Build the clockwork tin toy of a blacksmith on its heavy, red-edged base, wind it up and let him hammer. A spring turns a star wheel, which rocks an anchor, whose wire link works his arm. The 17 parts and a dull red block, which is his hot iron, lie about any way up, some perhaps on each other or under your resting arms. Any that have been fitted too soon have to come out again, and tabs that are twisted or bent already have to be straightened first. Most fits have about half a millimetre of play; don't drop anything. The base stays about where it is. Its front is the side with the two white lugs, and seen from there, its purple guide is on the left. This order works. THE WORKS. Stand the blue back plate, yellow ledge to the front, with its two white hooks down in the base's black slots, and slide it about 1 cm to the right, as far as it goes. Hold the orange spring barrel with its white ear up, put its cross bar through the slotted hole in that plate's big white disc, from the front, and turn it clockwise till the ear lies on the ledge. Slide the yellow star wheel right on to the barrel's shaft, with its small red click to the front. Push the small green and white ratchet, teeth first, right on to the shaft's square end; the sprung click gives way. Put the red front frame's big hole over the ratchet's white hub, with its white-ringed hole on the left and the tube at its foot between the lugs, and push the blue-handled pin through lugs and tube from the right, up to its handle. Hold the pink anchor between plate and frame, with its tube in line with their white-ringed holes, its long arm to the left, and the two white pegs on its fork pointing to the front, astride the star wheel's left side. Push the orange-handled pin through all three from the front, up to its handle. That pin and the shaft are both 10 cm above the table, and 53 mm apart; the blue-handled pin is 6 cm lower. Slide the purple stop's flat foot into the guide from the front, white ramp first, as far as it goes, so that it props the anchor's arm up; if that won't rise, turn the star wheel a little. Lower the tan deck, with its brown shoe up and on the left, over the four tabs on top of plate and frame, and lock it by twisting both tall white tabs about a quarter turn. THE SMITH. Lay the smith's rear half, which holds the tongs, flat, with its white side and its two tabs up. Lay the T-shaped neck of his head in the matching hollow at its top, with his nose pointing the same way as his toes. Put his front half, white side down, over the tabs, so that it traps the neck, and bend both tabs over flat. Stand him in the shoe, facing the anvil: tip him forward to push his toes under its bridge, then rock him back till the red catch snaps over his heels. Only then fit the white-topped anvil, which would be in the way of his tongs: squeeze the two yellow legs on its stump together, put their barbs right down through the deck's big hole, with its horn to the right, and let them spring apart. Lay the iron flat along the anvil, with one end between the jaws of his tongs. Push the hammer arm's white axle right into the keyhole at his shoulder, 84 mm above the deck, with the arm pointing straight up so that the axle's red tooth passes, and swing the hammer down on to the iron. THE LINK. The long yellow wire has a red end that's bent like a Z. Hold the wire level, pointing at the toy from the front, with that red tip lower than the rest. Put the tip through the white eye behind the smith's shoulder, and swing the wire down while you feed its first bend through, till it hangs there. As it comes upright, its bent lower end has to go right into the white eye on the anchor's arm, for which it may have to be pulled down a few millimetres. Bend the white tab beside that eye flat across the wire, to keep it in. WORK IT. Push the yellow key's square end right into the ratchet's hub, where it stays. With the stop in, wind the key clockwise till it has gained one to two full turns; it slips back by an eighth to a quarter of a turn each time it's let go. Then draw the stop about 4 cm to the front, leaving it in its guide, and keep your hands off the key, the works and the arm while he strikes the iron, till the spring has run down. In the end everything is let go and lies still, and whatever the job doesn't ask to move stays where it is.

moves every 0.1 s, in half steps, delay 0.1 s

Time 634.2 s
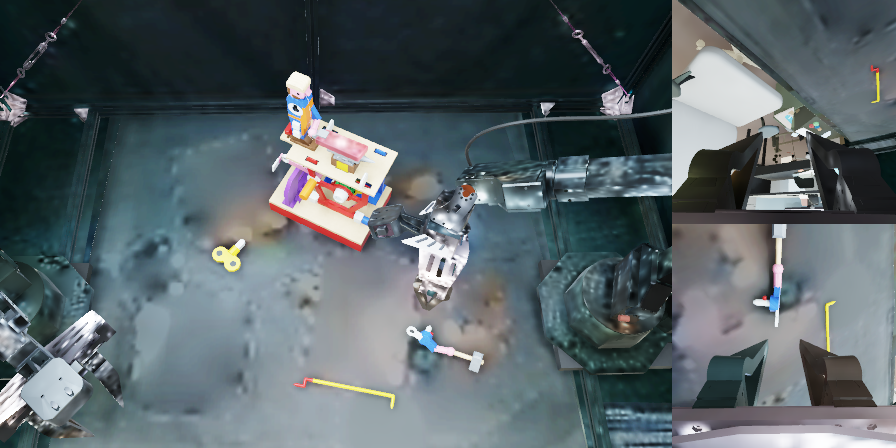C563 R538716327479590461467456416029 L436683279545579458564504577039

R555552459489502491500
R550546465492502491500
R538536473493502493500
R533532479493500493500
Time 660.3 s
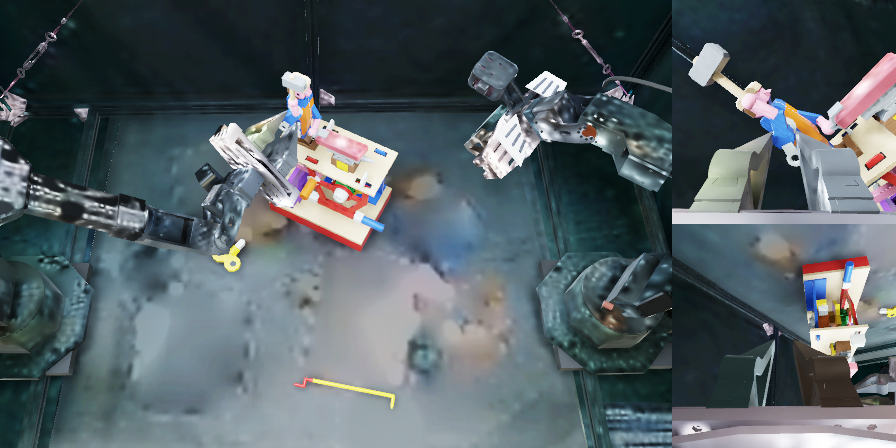C563 R552684379451576542438502422017 L485681387542499591558577474020

hold
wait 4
L503498506499500501508
L504500510
L507498513
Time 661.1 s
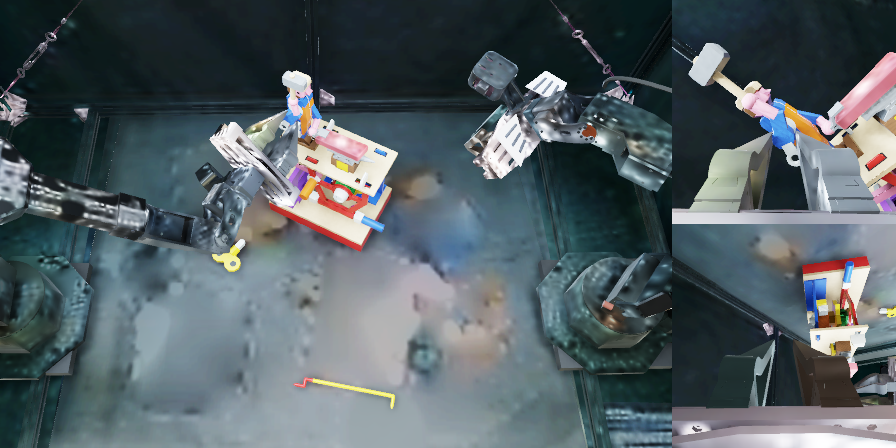C563 R552684379451576542438502422017 L485681388542500591558577473020

L508498514499500501500
L511500514
L510500516503500500500
L506500511
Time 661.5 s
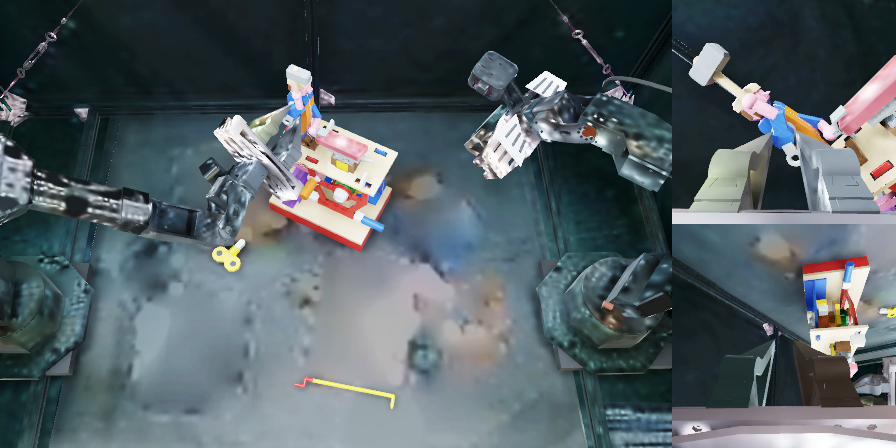C563 R552684379451576542438502422017 L487681390542500591558577473020

L506498509497494503500
L508498511491488506500
L506500511489500508500
L504500510487516507500
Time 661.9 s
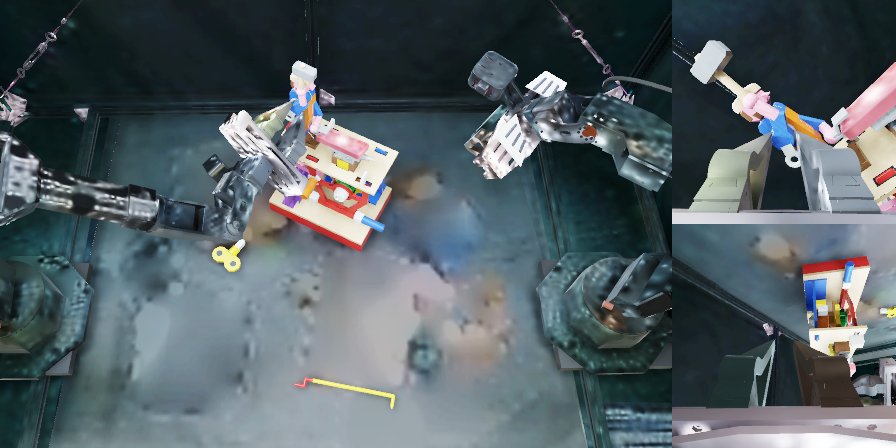C563 R552684379451576542438502422017 L488681392539503592557578473020

L503502509500512500500
L501502507514500494500
L500502506508496500500
L501502504496498507500
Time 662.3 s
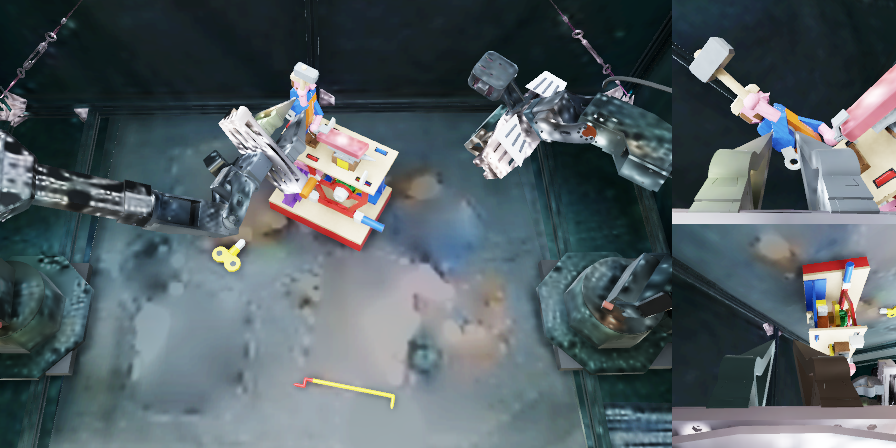C563 R552684379451576542438502422017 L488681393543502590557577471019

L501500507490500507500
L500500506493500504500
L500500506
L500500506
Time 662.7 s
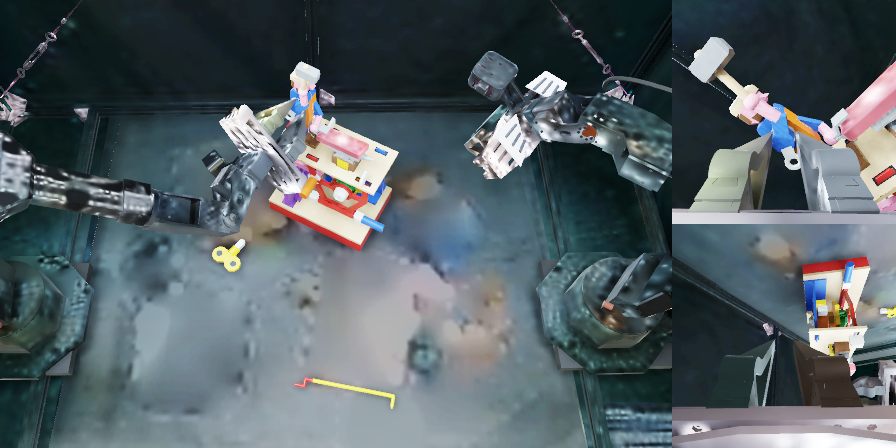C563 R552684379451576542438502422017 L488681393542506591555578469019

L500500506
L501502504
L500502506
L500500506
L500502506
L501500504
L500500506
L501500504
L501500504
L500502506
L500500506
L501500504
L501502504
L501500504
L500502506
L500500506
L500502506
L500502506
L500502506
L500500506
L500500506507502516500
L500500506514502528500
L500500506518502535500
L500500506520502537500
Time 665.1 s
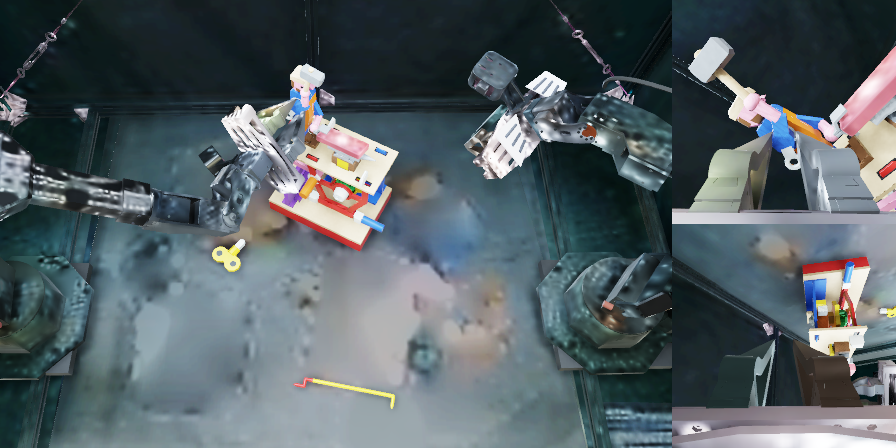C563 R552684379451576542438502422017 L488681393542506591547584473019

L500500503520504537500
L500500503521504538500
L500500500522504537500
L499500499524504538500
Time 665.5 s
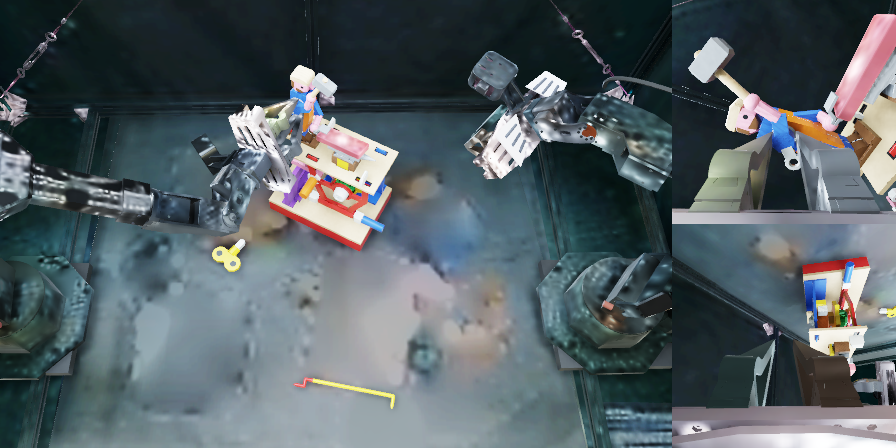C563 R552684379451576542438502422017 L488680393542505590527595482019

L496502496525504537500
L496502493525504537500
L494502489527504538500
L493502487527502538500
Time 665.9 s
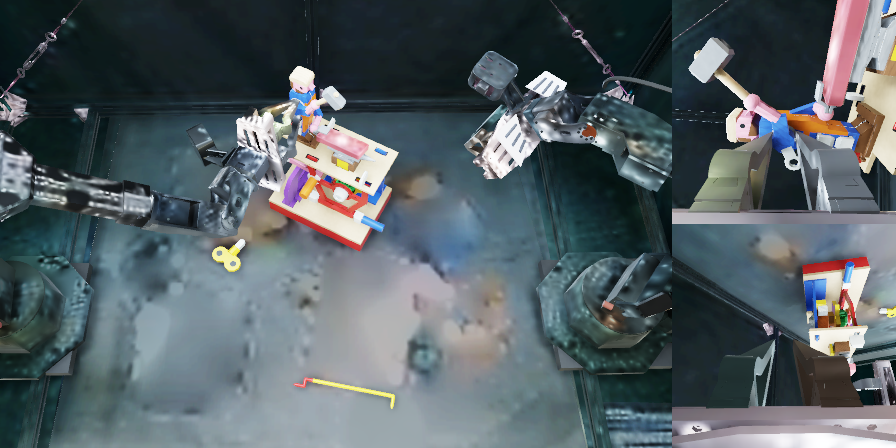C563 R552684379451576542438502422017 L488680392544501590505600496019

L493502484525502537500
L494502483527502536500
L494502483525502537500
L493500482525502537500
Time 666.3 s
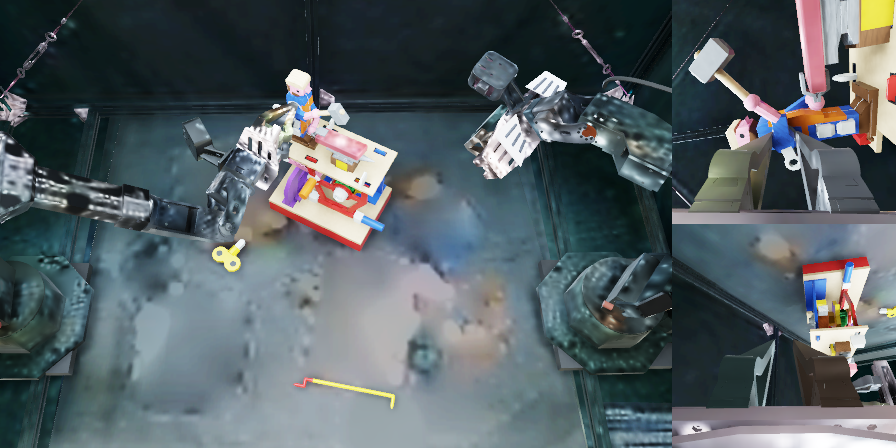C563 R552684379451576542438502422017 L487680391544498590484598511019

L493500479522502534500
L492500477520502531500
L493500479517502526500
L494500480510502516500
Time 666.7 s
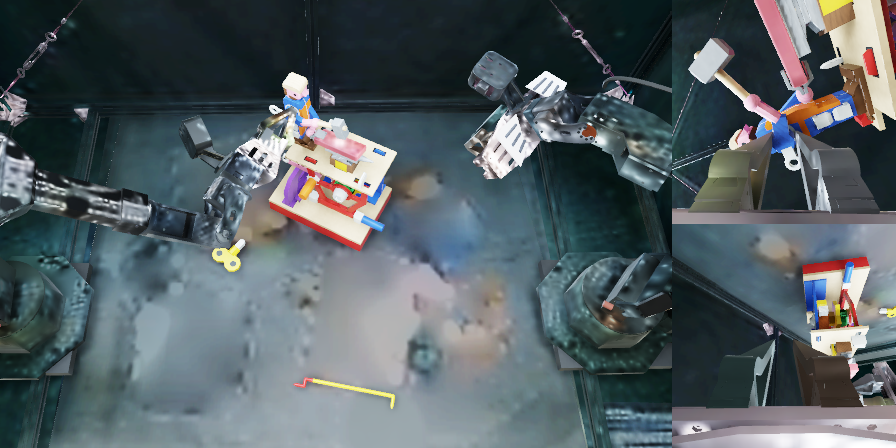C563 R552684379451576542438502422017 L486680390545495589465591523019

L494500483503502509500
L497500483
L496500484
L497500483
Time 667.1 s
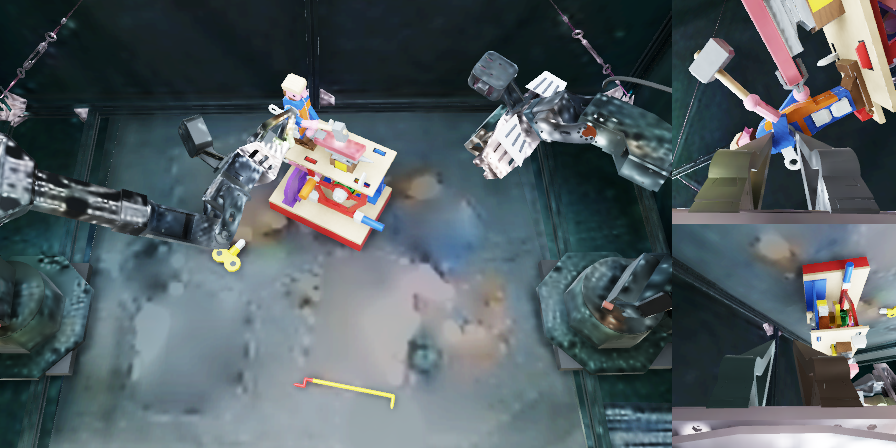C563 R552684379451576542438502422017 L486680389545494589461589525019

L497500483
L496500484
L499500484
L499500484
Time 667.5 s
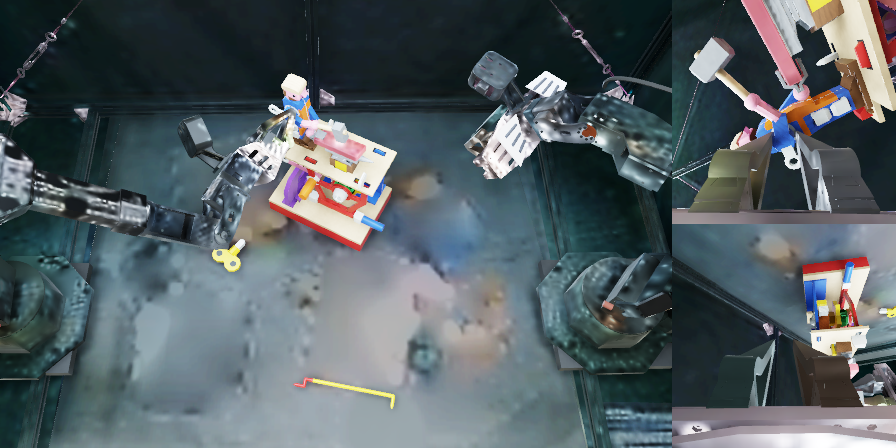C563 R552684379451576542438502422017 L486680389545495589461588525020

L497500486
L499500484
L500500486
L499502487
L500500486
L500500489
L500500489
L502502487
L502500487
L500500489
L503500489
L503500489
L501500490
L501502490
L501500490
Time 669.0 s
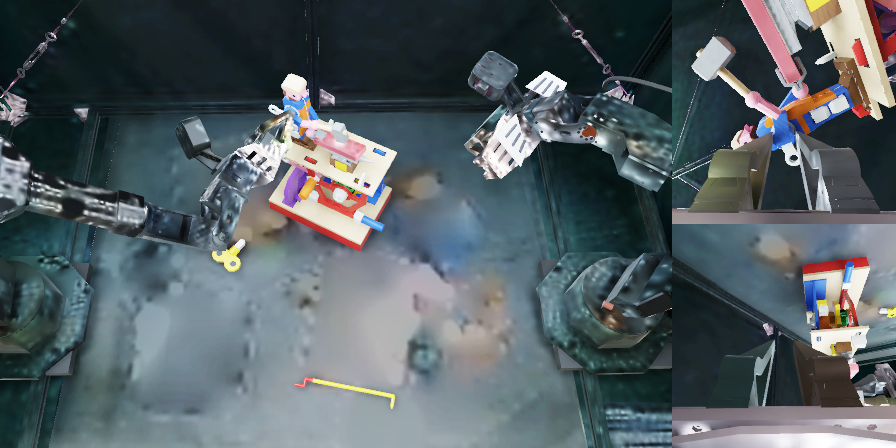C563 R552684379451576542438502422017 L485680388545495589460588525020

L503502492
L501500493
L503500492
L503500492
L501500493
L501502493
L504500493
L504500493
L503500494
L503500494
L503500494
L504500496
L503502497
hold
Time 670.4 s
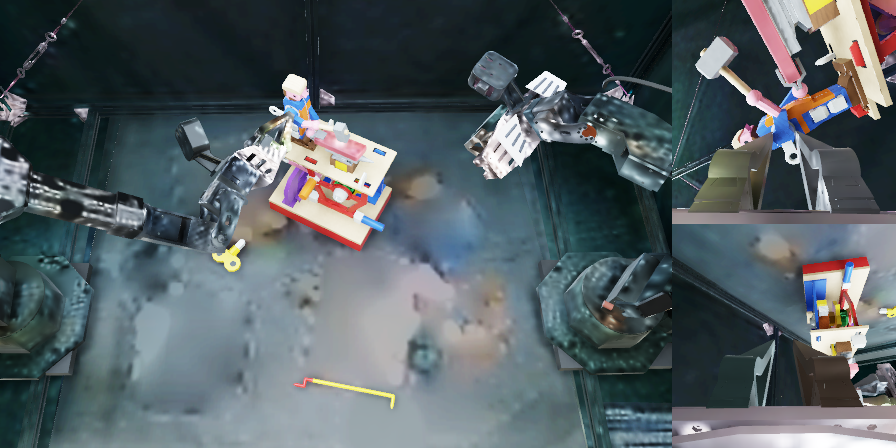C563 R552684379451576542438502422017 L485680388546495589460588525020

hold
L503498503499502510500
L504500507497500523500
L504500510503500528500
L504500513507498527500
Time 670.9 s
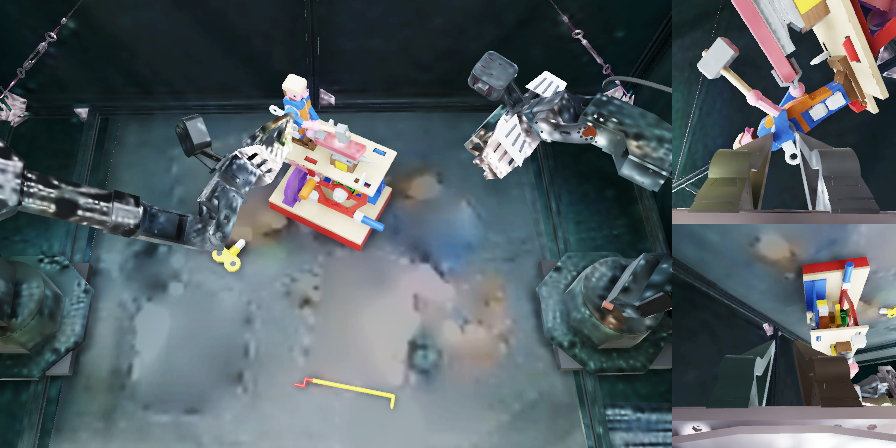C563 R552684379451576542438502422017 L486680388547499588452584526020

L506500511510498527500
L504500513513498527500
L503500511507498516500
L503500511503498506500
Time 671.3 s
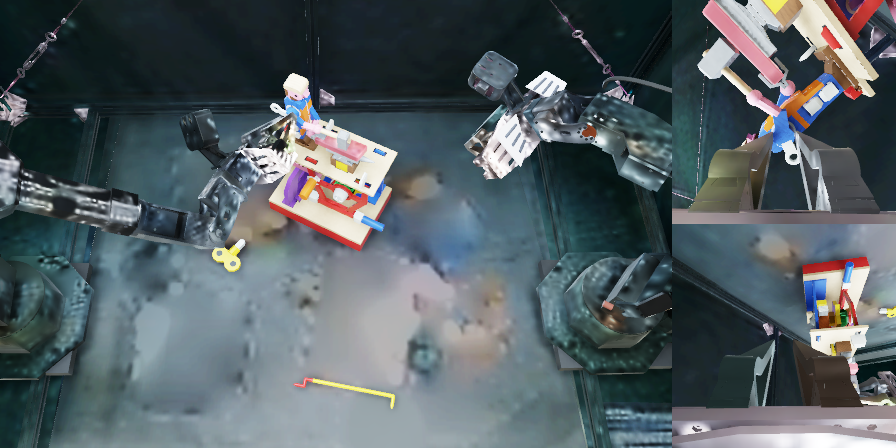C563 R552684379451576542438502422017 L486680388547501588439572532020

L501500513
L501500513
L501500513
L501500513
L503502511
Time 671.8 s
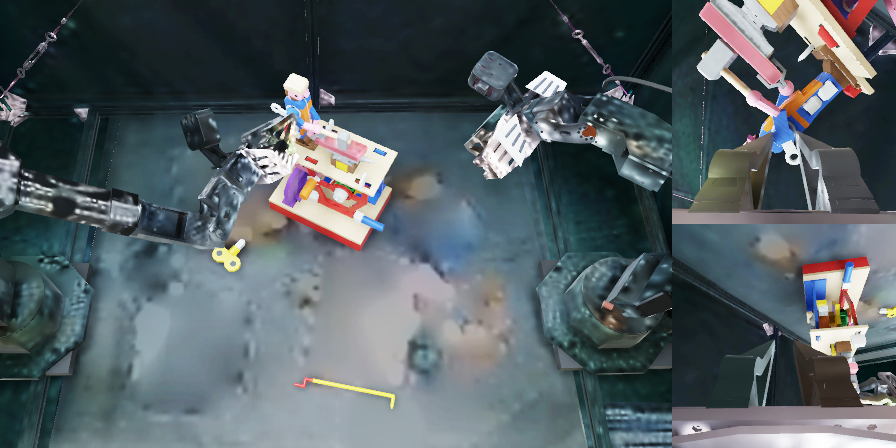C563 R552684379451576542438502422017 L486680387547501588438571533020

L500502511
L499502510
L497500508
L497502506
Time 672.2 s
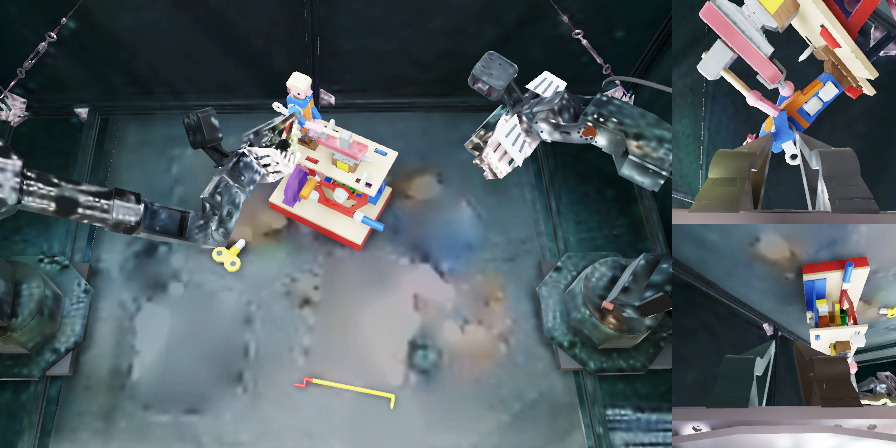C563 R552684379451576542438502422017 L487680388547501588438571533020

L497502506
L497502503
L497502503
L497502503
L497502503
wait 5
L499500501500500500514
L500500500500500500509
hold
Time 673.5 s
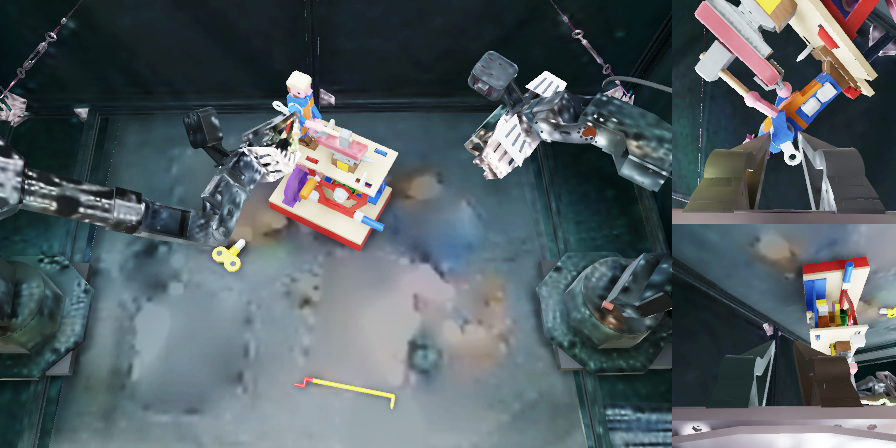C563 R552684379451576542438502422017 L487680389546501589438571532027

hold
L501498496
L503498497
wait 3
L488498470
L475498443
L478498449
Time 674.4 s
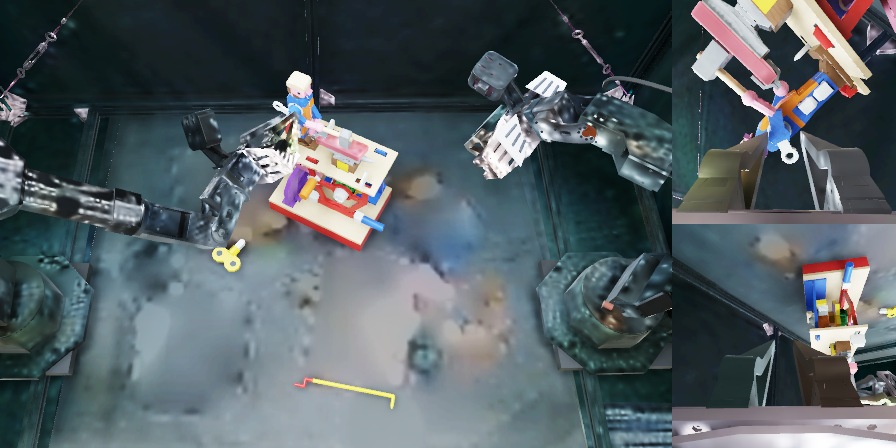C563 R552684379451576542438502422017 L486681387546501589437571532029

L512498449496514501500
L537504452494522503500
L544506454494524503500
L557502450494526503500
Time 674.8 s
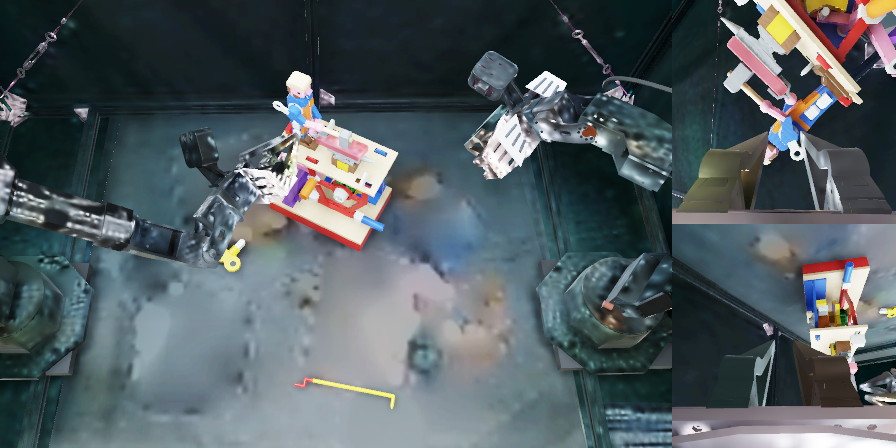C563 R552684379451576542438502422017 L488682379552503585439571535029

L570504451494530503500
L570508454494530503500
L570508451494530506500
L571508444494532506500
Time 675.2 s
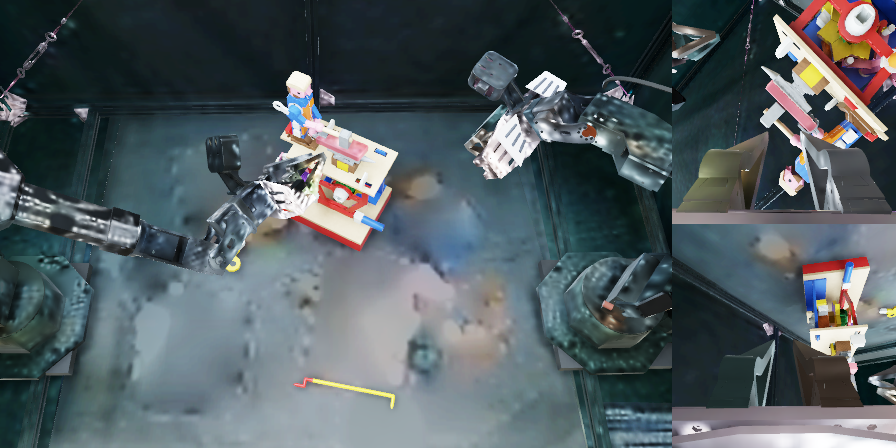C563 R552684379451576542438502422017 L498683371565507575444571542029

L565506447496530504500
L566506441497530506500
L566506438496532507500
L560504441496530507500
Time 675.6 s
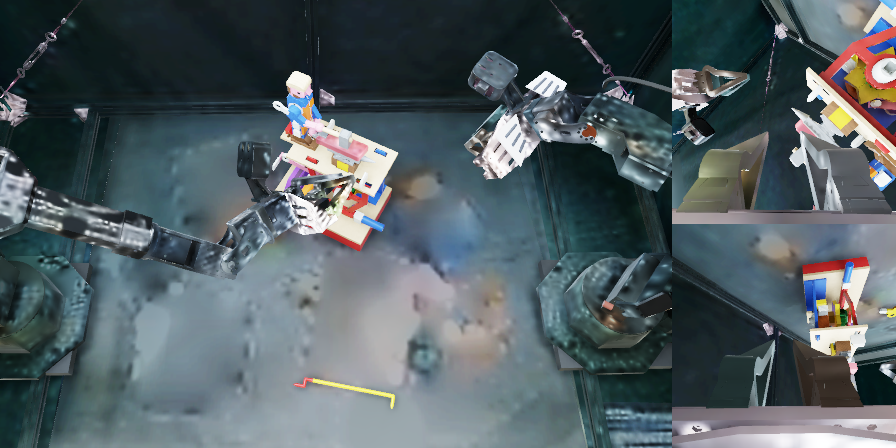C563 R552684379451576542438502422017 L509685363577512563449570549029

L557506438496530507500
L557506433497532508500
L551506438499530507500
L549508432499530507500
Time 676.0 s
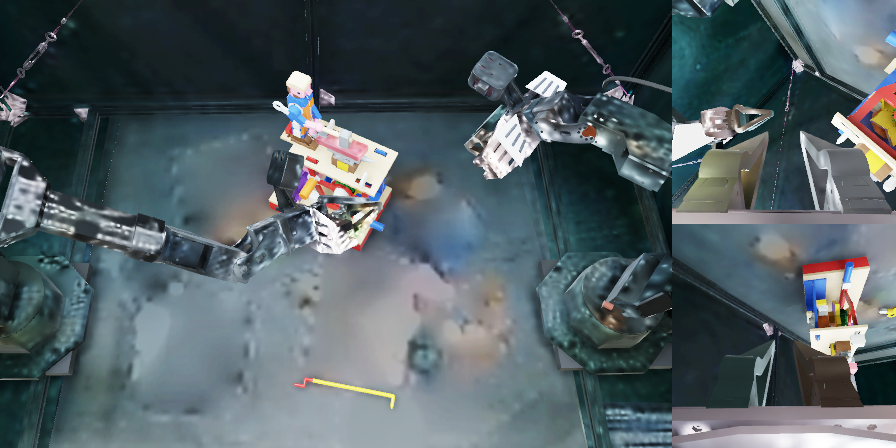C563 R552684379451576542438502422017 L518688354586518548454569556029

L549508430499532510500
L542504437499528507500
L540506432500530508500
L542510425500532511500
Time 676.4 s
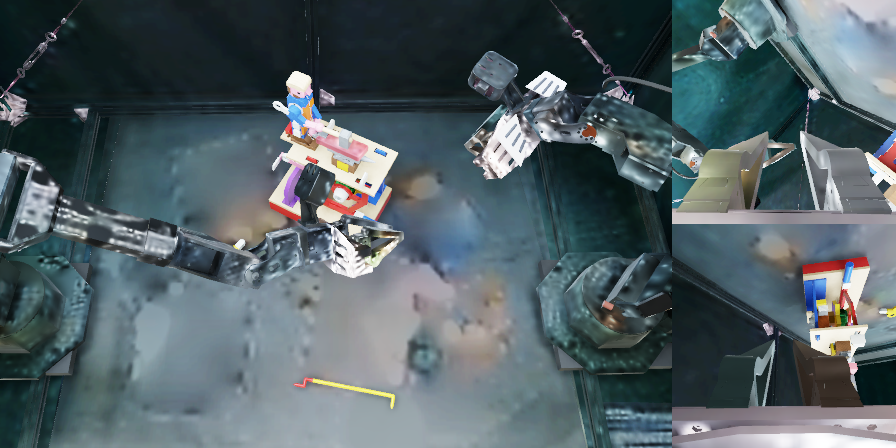C563 R552684379451576542438502422017 L525690345591523534459567562029

L533506437499526510500
L530506431501528510500
L530512425501532513500
L525506439501526510500
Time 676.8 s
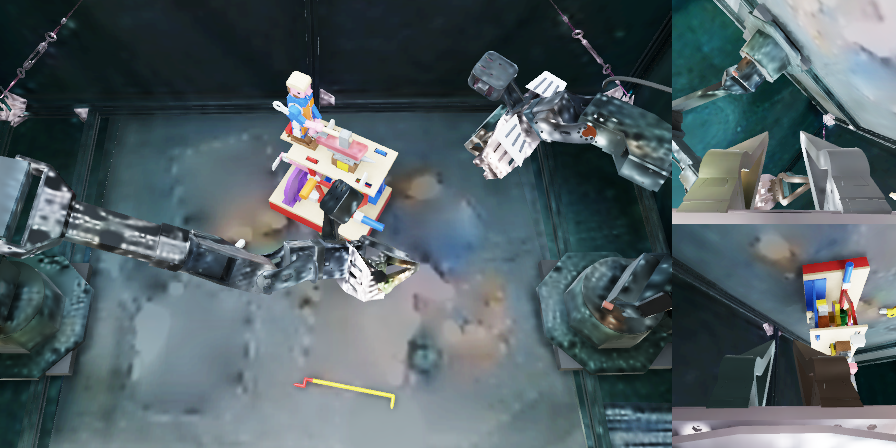C563 R552684379451576542438502422017 L531694333593531517466564568029

L522508434503528511500
L522512428504532513500
L516506442503526509500
L512510438503526511500
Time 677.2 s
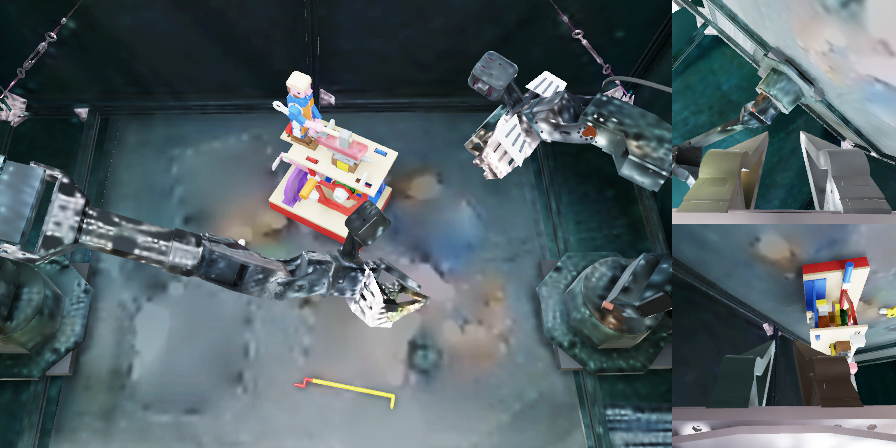C563 R552684379451576542438502422017 L534699323592539502473561575029

L512514432504530516500
L508520422506536520500
L503524421507536521500
L498522426508536523500
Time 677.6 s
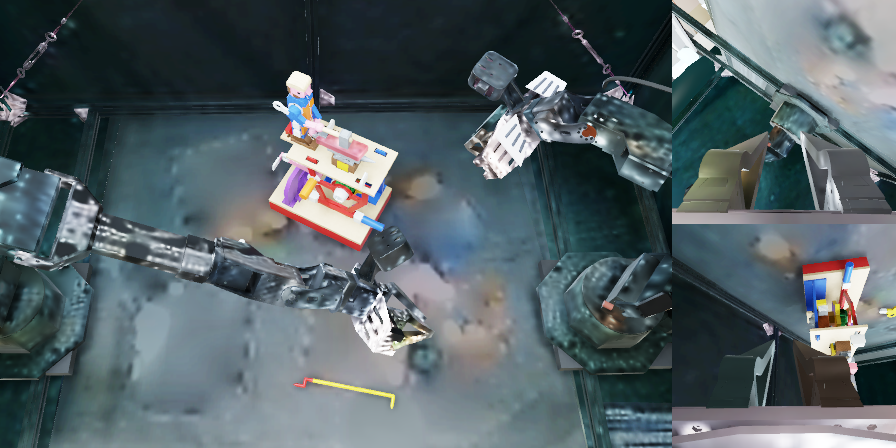C563 R552684379451576542438502422017 L536704312586550487480556581029

L493524431511536523500
L489524438513534524500
L485528442513532524500
L481526449513530524500
